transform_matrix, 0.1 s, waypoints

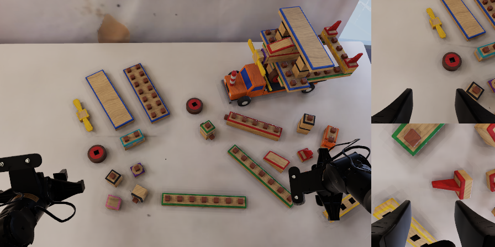R 246 -291 70, 16 -16 -97, 99 0 16, 45. L 239 336 189, 68 8 -73, 12 -99 0, 44. Camera 10 47 845, 48 0 -88, -1 -100 0
right matrix: 0.023 0.987 0.160 0.246 0.987 0.004 -0.163 -0.291 -0.161 0.162 -0.974 0.070; gripper: 0.045
left matrix: 0.727 0.118 0.677 0.239 0.088 -0.993 0.078 0.336 0.681 0.003 -0.732 0.189; gripper: 0.044

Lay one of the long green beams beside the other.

right matrix: 0.622 0.772 0.132 0.287 0.770 -0.634 0.080 -0.192 0.146 0.052 -0.988 0.080; gripper: 0.047
left matrix: 0.725 0.119 0.679 0.239 0.086 -0.993 0.082 0.335 0.684 -0.001 -0.730 0.189; gripper: 0.045
